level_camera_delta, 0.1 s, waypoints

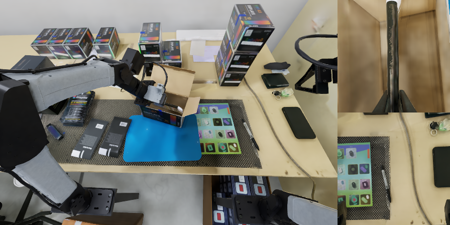R 360 260 223, 2 89 45, 100 0 -3, 98. L -60 475 336, 56 83 8, -35 32 -88, 10. Camera 563, -3 86 51, 100 3 0

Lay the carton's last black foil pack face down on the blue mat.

R501500500500499500501 L500421497504499497494
